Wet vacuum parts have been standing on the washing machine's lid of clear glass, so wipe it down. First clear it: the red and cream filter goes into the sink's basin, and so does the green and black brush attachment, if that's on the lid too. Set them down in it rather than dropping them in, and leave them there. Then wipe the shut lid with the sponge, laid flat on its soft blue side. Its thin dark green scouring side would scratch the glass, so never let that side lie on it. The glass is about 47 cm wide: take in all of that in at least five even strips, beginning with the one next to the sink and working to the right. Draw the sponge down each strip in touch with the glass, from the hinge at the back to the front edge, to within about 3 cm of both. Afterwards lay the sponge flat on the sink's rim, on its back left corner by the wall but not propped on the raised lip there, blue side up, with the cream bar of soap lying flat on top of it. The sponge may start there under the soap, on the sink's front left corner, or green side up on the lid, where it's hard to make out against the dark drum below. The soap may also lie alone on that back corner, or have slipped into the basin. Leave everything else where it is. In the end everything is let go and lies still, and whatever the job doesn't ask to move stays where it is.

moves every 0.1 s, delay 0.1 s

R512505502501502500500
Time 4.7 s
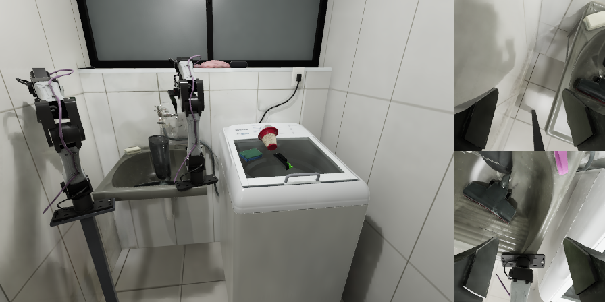C521 R443559545480589540590500544087 L319559488465558574590500543087

R524511503503503500500
R536514504505504500500
R539509503509503501500
R537502501513502502500
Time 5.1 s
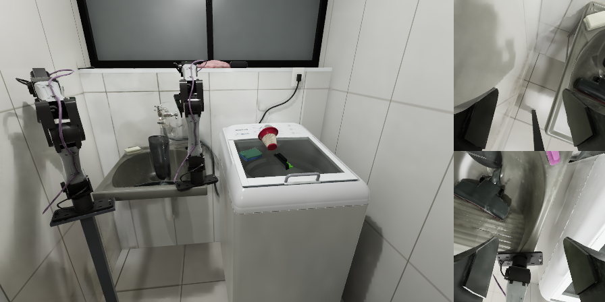C521 R452565545485591539593499538087 L319559488465558574590500543087

R535500498514501502500
R532494491514501502500
R530488486514501501500
R526484479513501501500
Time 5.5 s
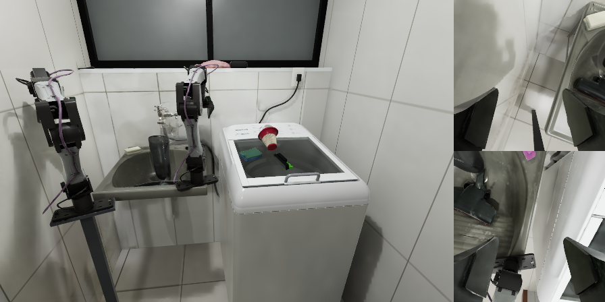C521 R466567543489587548596496529087 L319559488465558574590500543087

R523482475512500501500
R523484473510500501500
R523488471508499502500
R524495470505497502500
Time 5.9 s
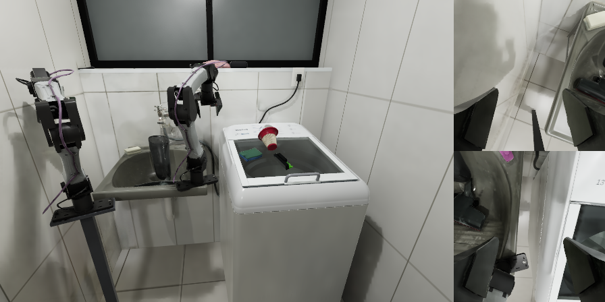C521 R478562536495580560598491519087 L319559488465558574590500543087

R523498471504496503500
R522501476504494503500
R521502480504493503500
R522505485504492503500
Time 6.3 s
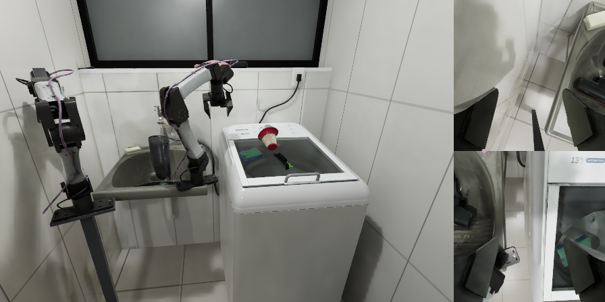C521 R492561527501578563599490511087 L319559488465558574590500543087

R524506490505492503500
R525505493506492503500
R526505495507492502500
R526505498507493502500
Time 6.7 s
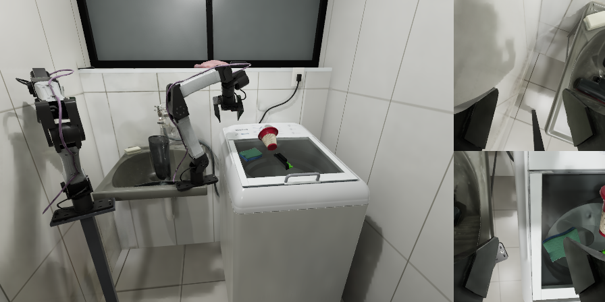C521 R503565522501577563599491509087 L319559488465558574590500543087

R528503499507494501500
R529502501507495501500
R531502502507496501500
R532504503508497501500
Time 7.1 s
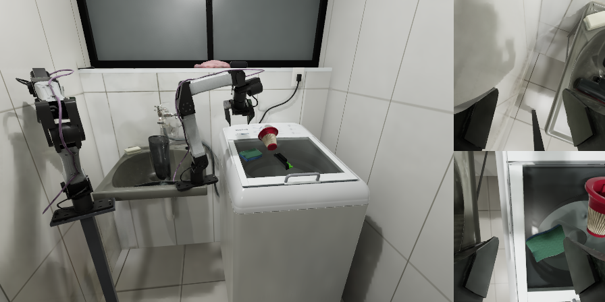C521 R518570519500576565599492510087 L319559488465558574590500543087

R534504504508497500500
R536504505508498499500
R539503507508498498500
R540503507508498498500
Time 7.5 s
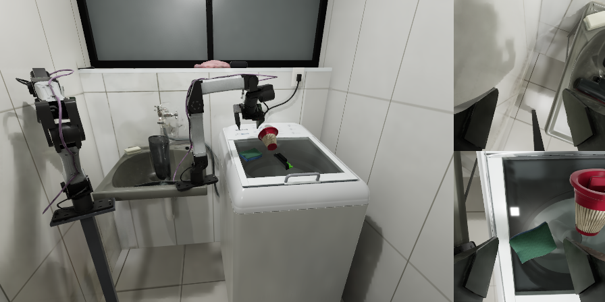C521 R529575518498575566599494509087 L319559488465558574590500543087

R541504507508499498500
R542505506508499498500
R541505506508499499500
R528500507508499499500
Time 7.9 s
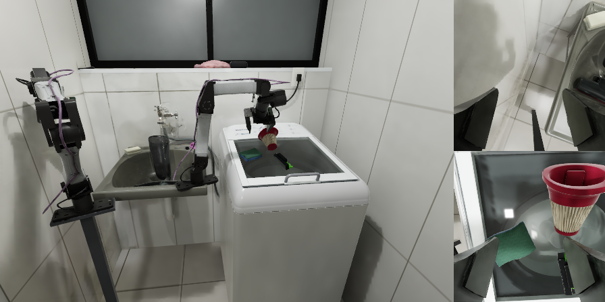C521 R543579518500574568600494507087 L319559488465558574590500543087

R524500507507499499500
R521499507507499499500
R524499507507499499500
R517500506507499500500
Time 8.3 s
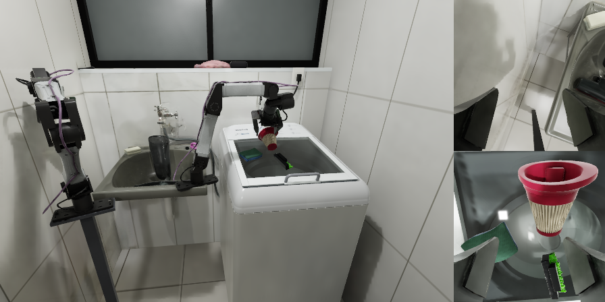C521 R552581518501573569599492507087 L319559488465558574590500543087

R514499506506499501500
R511497506506499501500
R512497506506499500500
R509499505506499501500
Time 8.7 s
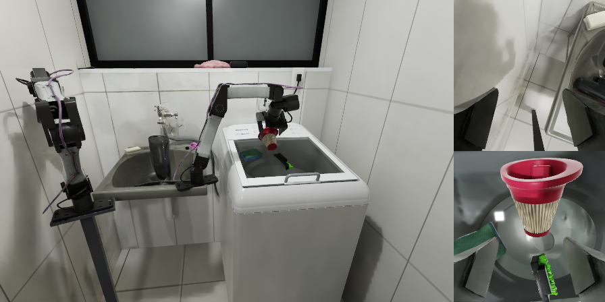C521 R557583518502572569599491506087 L319559488465558574590500543087

R508498505506499501500
R509497505506499501500
R509497506506499501500
R509498506506499501500
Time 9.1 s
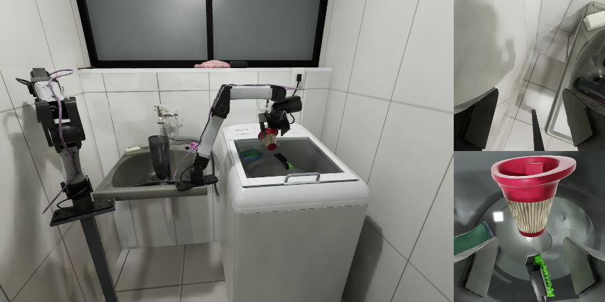C521 R560584518503572570599491505087 L319559488465558574590500543087

R505497505506499501500
R503496505506499501500
R501495505506499501500
R501495506506498501500
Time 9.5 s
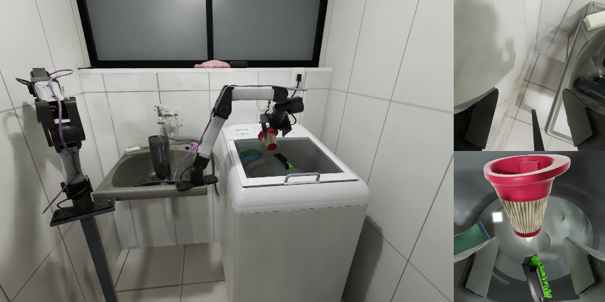C521 R561585518503571570599491505087 L319559488465558574590500543087

R500495506506498501500
R500495505506499501500
R499496504505499502500
R499497503503499501500
R498499502
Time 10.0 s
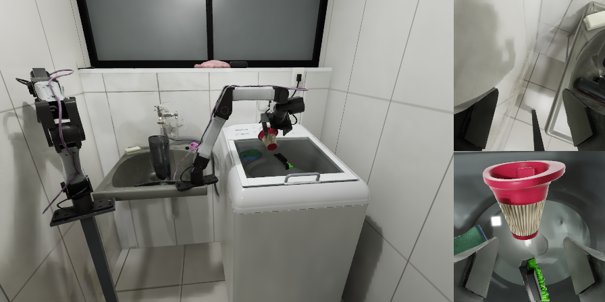C521 R563584519503568573599490506087 L319559488465558574590500543087

R496500501
R496501500
R496501500
R496501499
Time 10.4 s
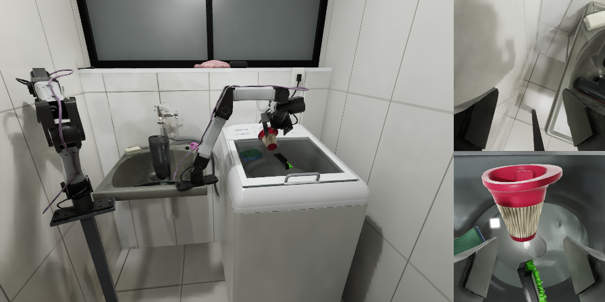C521 R563583519503567574599489506087 L319559488465558574590500543087

R496501499
R497501500
R498501500
hold
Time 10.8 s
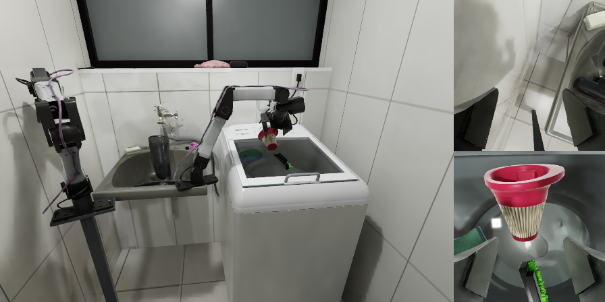C521 R562584519502567574599491506087 L319559488465558574590500543087

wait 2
R497510503499499500500
R494519507499498500500
R494528510500497500500
R499525515500497495500
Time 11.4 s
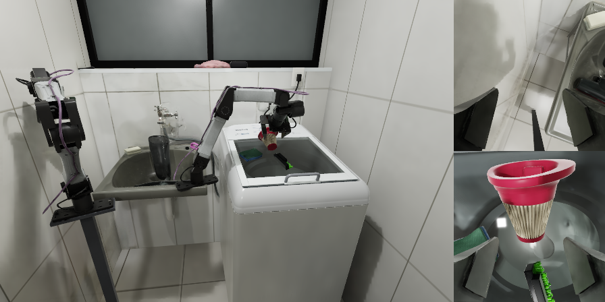C521 R560589519498568573600497507087 L319559488465558574590500543087

R504519518501497492500
R508516518501499490500
R510509515501500490500
R510504512501501490500
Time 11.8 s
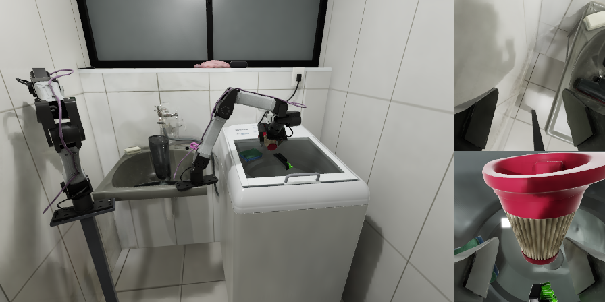C521 R557600524493568573599499511087 L319559488465558574590500543087

R510496508501502490500
R509492505501502492500
R508488504501502492500
R507487503501501493500
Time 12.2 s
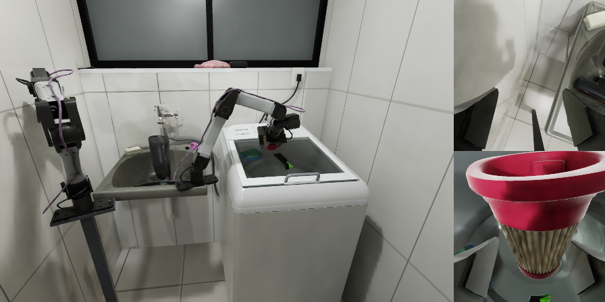C521 R558603525494568573599497510087 L319559488465558574590500543087

R506487503501501493460
R505487503500501493460
R504488503500501494460
R502492502500501496460
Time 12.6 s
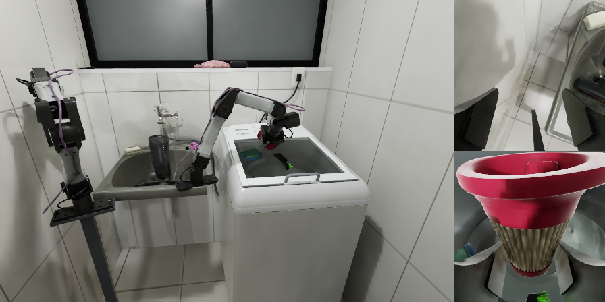C521 R559601526497568573599494510057 L319559488465558574590500543087

R502497501500501498460
R501500500500500499460
R501495496
R501487494
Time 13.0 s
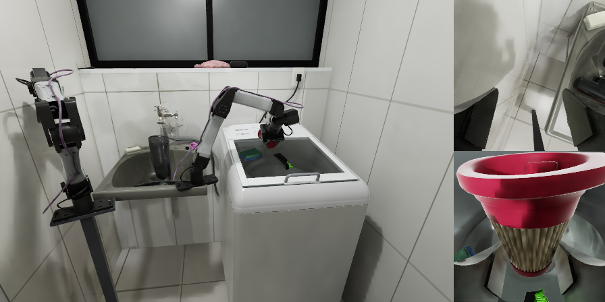C521 R560600526499568574599491509057 L319559488465558574590500543087

R501476488
R501465484
R499461480
R496463477500499503490
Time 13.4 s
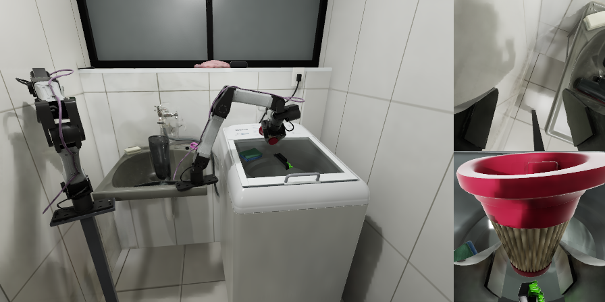C521 R562592525502567574599487509057 L319559488465558574590500543087

R492478483500499505490
R490494489500498507490
R489508495499498509490
R492508496500498507490
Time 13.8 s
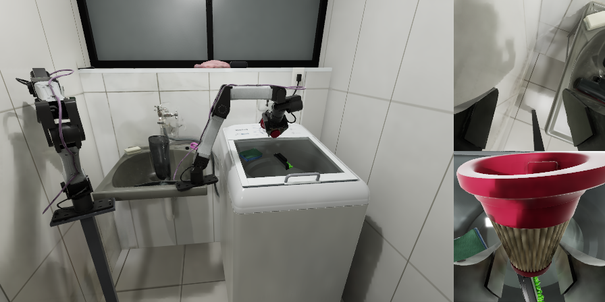C521 R562583521505568574599485508057 L319559488465558574590500543087

R496507497500498505490
R497507497500498505490
R499506498500499504490
R500505498501499503490
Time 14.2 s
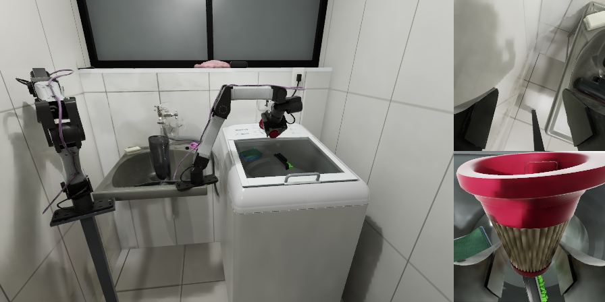C521 R560583520501568573599488509057 L319559488465558574590500543087

R499503499
hold
R500498502
R500498503
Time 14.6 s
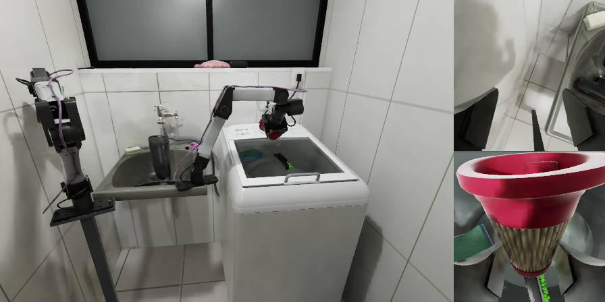C521 R560585519499569573599491510057 L319559488465558574590500543087

R500498502
hold
hold
hold
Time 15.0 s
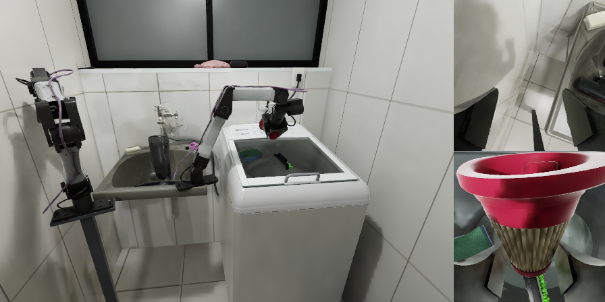C521 R560585520499568574599490510057 L319559488465558574590500543087

hold
R488500500
R475500500
R461500500500500499490
R458491500500500494490
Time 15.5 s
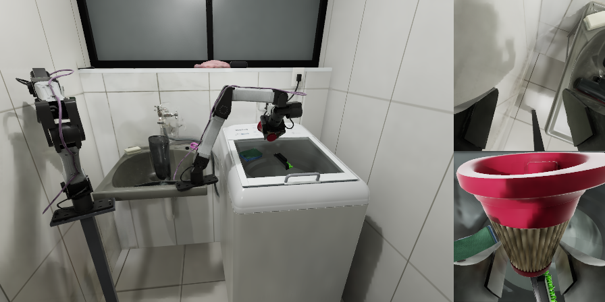C521 R555588519495568573599496510057 L319559488465558574590500543087

R460485501501500490490
R461487503501500490490
R461494504501501492490
R461498504500501493490
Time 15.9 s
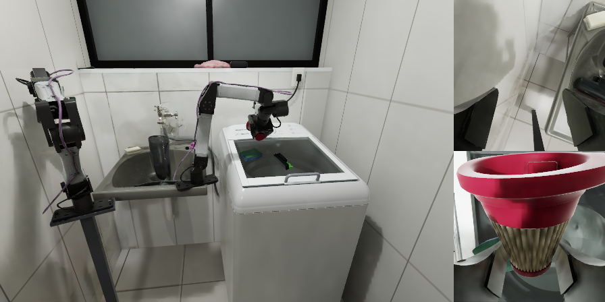C521 R540586518497567574599493511057 L319559488465558574590500543087

R462500505500501494490
R463500504500501493490
R463502504500501493490
R462504503500502494490
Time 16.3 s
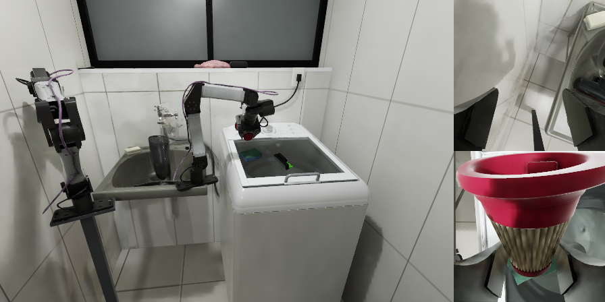C521 R526586520497567574599491512057 L319559488465558574590500543087

R463506503499502494490
R464507503499502494490
R466510503498503494490
R467511503498504494490
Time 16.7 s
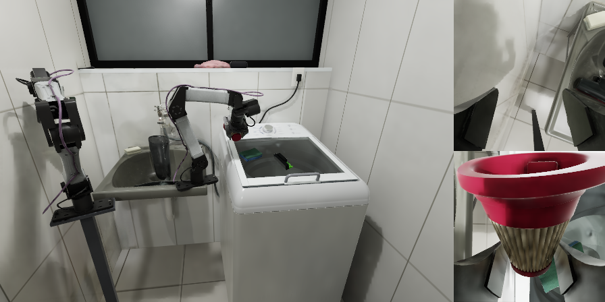C521 R511588521496566575598489514057 L319559488465558574590500543087

R468513503498504494490
R470514503499505493490
R473515503499506493490
R474516504499506493490
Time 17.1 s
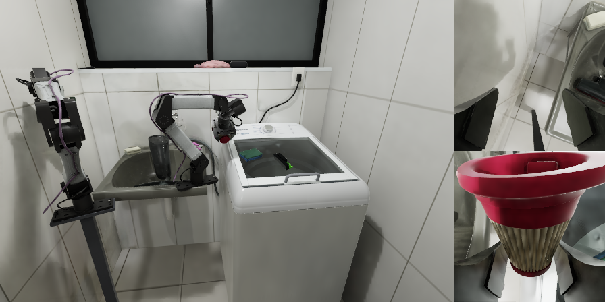C521 R495592523495567575598488517057 L319559488465558574590500543087

R477516506499507493490
R479516507500508494490
R482517508501510493490
R484516510502512493490
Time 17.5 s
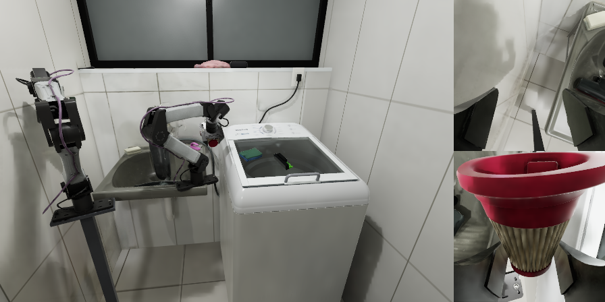C521 R480598524492569572597487523057 L319559488465558574590500543087

R486515513504514493490
R490513516506516492490
R492513520507518493490
R493511523510519493490
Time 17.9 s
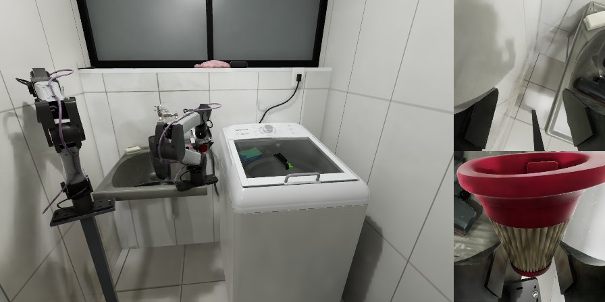C521 R467606523490573568594486530057 L319559488465558574590500543087

R493509527512520494490
R491508530514520495490
R489509533515520496490
R486511534516519497490
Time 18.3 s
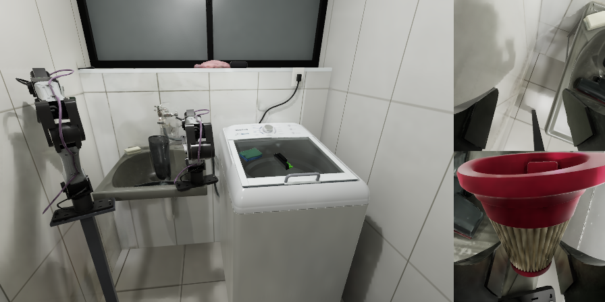C521 R458614524494576565593482531057 L319559488465558574590500543087

R485511535518518498490
R483510537519517500490
R481510538520515501490
R479511538520514502490
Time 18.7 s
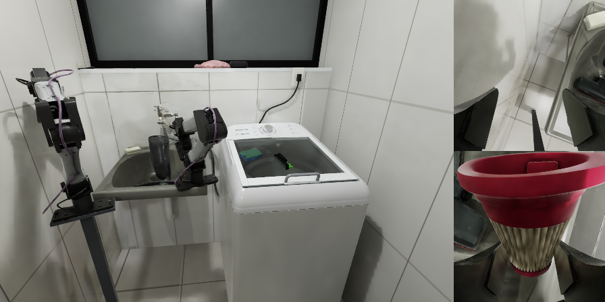C521 R451624527501578563593476528057 L319559488465558574590500543087

R478512538520512503490
R477513538521511504490
R478513538521511505490
R478514538521510505490
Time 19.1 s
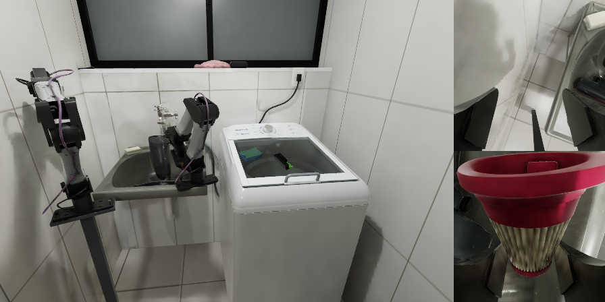C521 R445635530506578562592471527057 L319559488465558574590500543087

R480515538521509505490
R480516537521508505490
R482516537520508505490
R482515537520508506490
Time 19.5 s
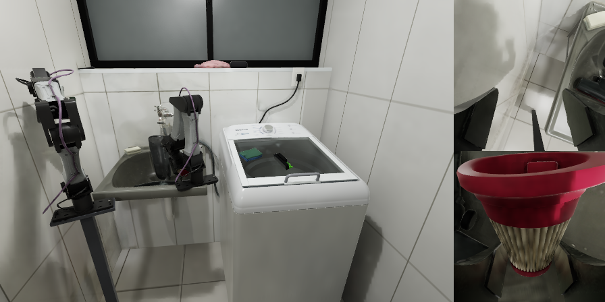C521 R440646534508577563591469526057 L319559488465558574590500543087

R481513540520508507490
R479508542521508508490
R482499539521508508490
R487496535520508507490
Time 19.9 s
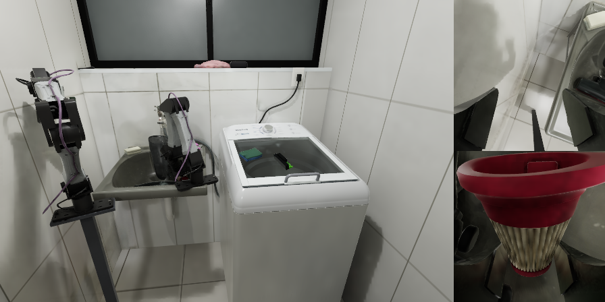C521 R436660538509577564591468526057 L319559488465558574590500543087

R492495531518508505490
R495498527516508504490
R499495523515508503490
R501495520514507502490
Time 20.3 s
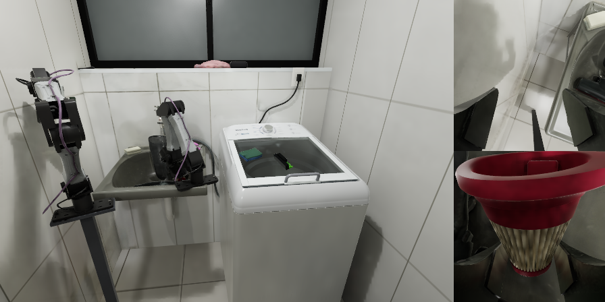C521 R432664543506574568593471524057 L319559488465558574590500543087

R503495518512507501490
R504496517511507500490
R506496515511507499490
R507497514510507499490
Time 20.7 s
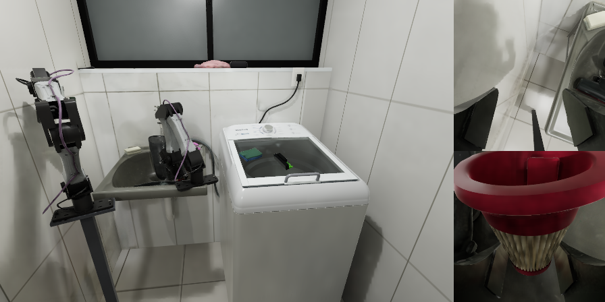C521 R431666545504572569593472523057 L319559488465558574590500543087

R508498513510507499490
R508496512509507499490
R508494511509507499490
R509493510508506499520
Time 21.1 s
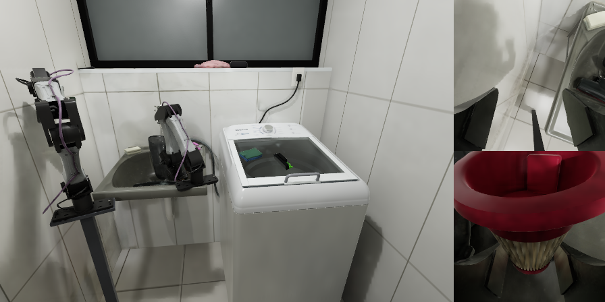C521 R430668546504571570594472522056 L319559488465558574590500543087

R509493510508506499520
R509493510508506499518
R505493508508505500500
R503491508508505500500
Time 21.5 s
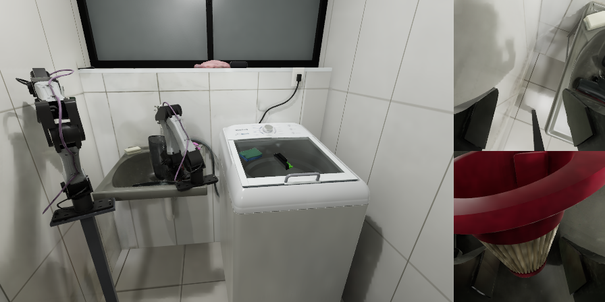C521 R432668547507570571594471520075 L319559488465558574590500543087

R503491508507505500500
R503492506506504500500
R503493505505503500500
R502495503503502500500
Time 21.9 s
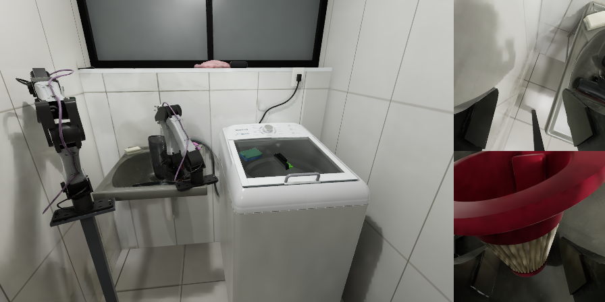C521 R432667548508567574594470517075 L319559488465558574590500543087

R502497500
R502499499
hold
hold
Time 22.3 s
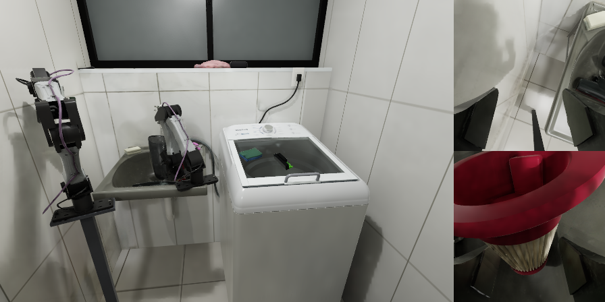C521 R433666549509565575594470514075 L319559488465558574590500543087

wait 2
R499490490
R497479481
R497461473
R499450470
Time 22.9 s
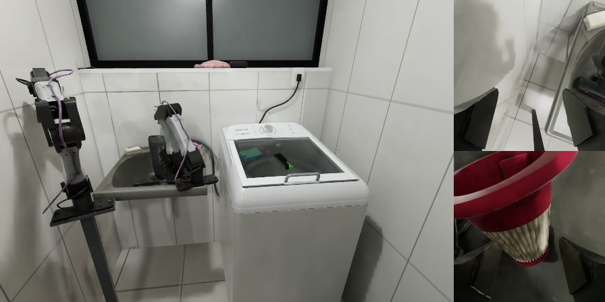C521 R432662546508565576594470515075 L319559488465558574590500543087

R509450473495503494500
R520457473489504487500
R534467476481505479500
R541470479476505474500
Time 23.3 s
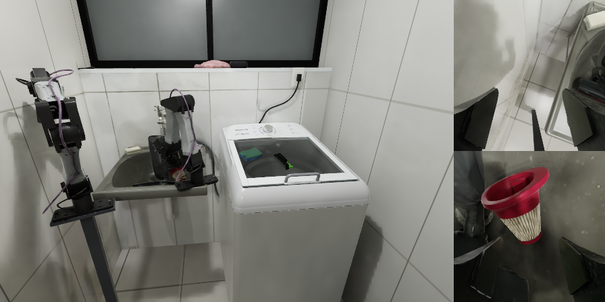C521 R429643542507562578596473513075 L319559488465558574590500543087

R552468479472505473500
R561464476469504473500
R567462470467502477500
R566461465465498481500
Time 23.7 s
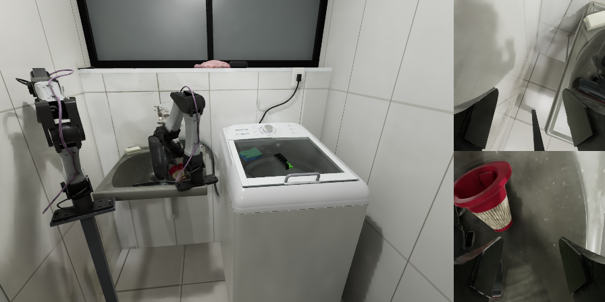C521 R440630542525571566591459509075 L319559488465558574590500543087

R560467463467496486500
R552472463469494489500
R544476464472493493500
R539476467474493496500
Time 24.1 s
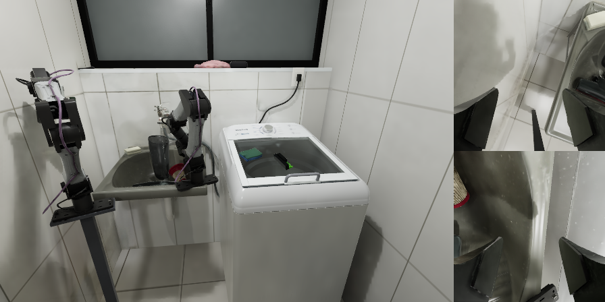C521 R458618537536579549587452514075 L319559488465558574590500543087

R537476469477493498500
R535476470479492500500
R534477470480492502500
R534477471481492503500
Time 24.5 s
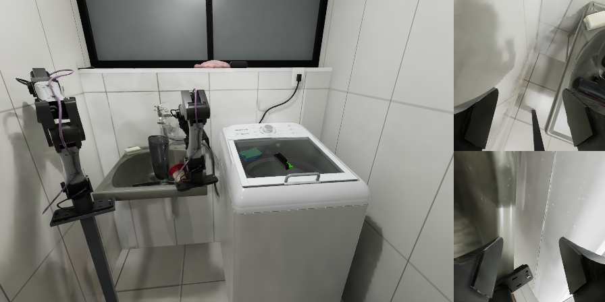C521 R471611531539584537585452520075 L319559488465558574590500543087

R532478471482491505500
R531479471482491506500
R530480471483490507500
R528481473485489508500
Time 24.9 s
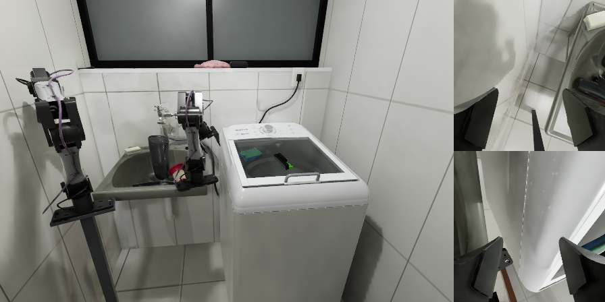C521 R484605525539588526586455523075 L319559488465558574590500543087

R527483473487489509500
R526483474488488510500
R526484476490488510500
R525484478491488511500
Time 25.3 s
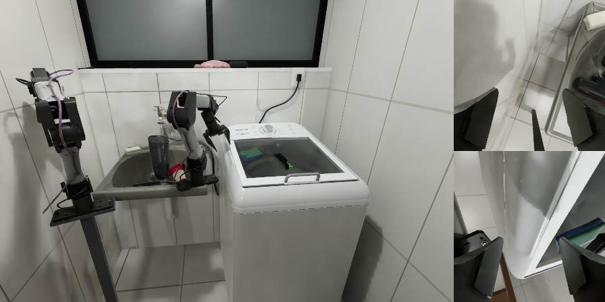C521 R496601519537591518588459525075 L319560488465558574590500543087

R524487480492488512500
R524489482492487513500
R524491483493487513500
R524492484495487514500
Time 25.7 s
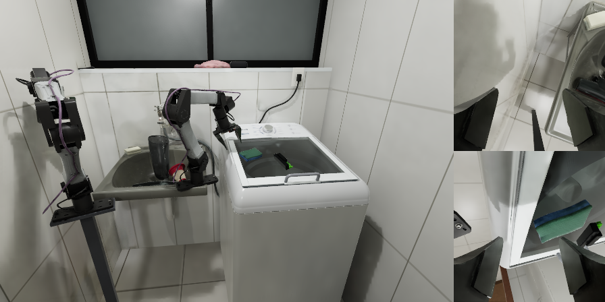C521 R511596511533594511590465527075 L319560488465558574590500543087

R524492485497488514500
R524493487498489514500
R524494488500489514500
R524495489501489514500
